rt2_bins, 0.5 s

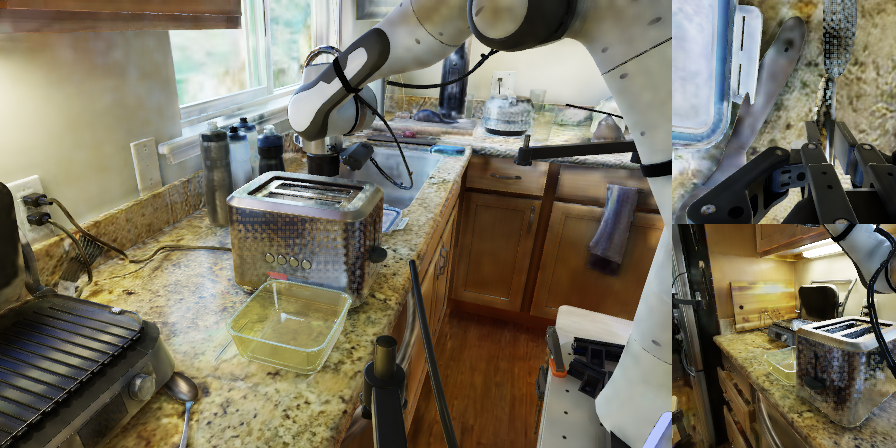R 641 -223 56, -2 2 -100, -20 98 3, 18. Camera 180 620 482, 42 -81 -41, -89 -46 0

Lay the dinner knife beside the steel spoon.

0 120 132 205 128 129 127 254
